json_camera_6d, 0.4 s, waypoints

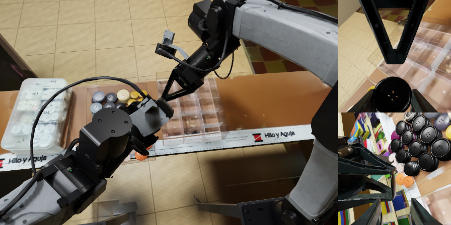R -4 -43 470, -71 63 32, 16 -30 94, 29. L -42 -9 473, 42 -53 74, 68 72 13, 35. Camera 558, 5 -42 -91
{"right": {"position": [-0.004, -0.043, 0.470], "rotation": [-0.686, -0.718, -0.117, 0.158, -0.303, 0.940], "gripper": 0.029}, "left": {"position": [-0.042, -0.009, 0.473], "rotation": [0.599, -0.453, -0.661, 0.683, 0.720, 0.125], "gripper": 0.035}}

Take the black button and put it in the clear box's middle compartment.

{"right": {"position": [-0.023, -0.028, 0.475], "rotation": [-0.688, -0.717, -0.111, 0.160, -0.299, 0.941], "gripper": 0.028}, "left": {"position": [-0.042, -0.008, 0.474], "rotation": [0.599, -0.453, -0.661, 0.683, 0.720, 0.125], "gripper": 0.028}}
